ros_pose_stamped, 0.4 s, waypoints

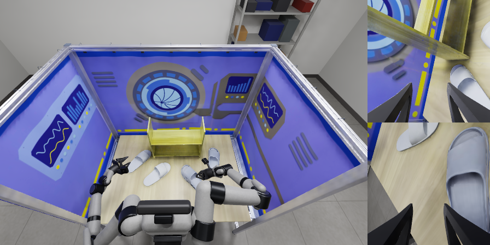R 321 -190 171, 9 74 -66, 45 -62 -64, 39. L 400 314 284, 75 -57 -33, -52 -21 -82, 44. Camera -128 -58 1310, 65 -2 -76, -3 -100 1
right_pose: {position: {x: 0.3213, y: -0.1899, z: 0.1708}, orientation: {x: -0.891, y: -0.193, z: -0.137, w: 0.388}}
right_gripper: {position: 0.0388}
left_pose: {position: {x: 0.4001, y: 0.3136, z: 0.2845}, orientation: {x: -0.534, y: 0.616, z: -0.567, w: 0.118}}
left_gripper: {position: 0.0439}

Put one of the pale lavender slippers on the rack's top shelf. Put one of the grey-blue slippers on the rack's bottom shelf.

right_pose: {position: {x: 0.3176, y: -0.1933, z: 0.1434}, orientation: {x: -0.874, y: 0.040, z: -0.191, w: 0.445}}
right_gripper: {position: 0.0358}
left_pose: {position: {x: 0.4204, y: 0.3192, z: 0.2414}, orientation: {x: -0.682, y: 0.365, z: -0.634, w: -0.013}}
left_gripper: {position: 0.0419}
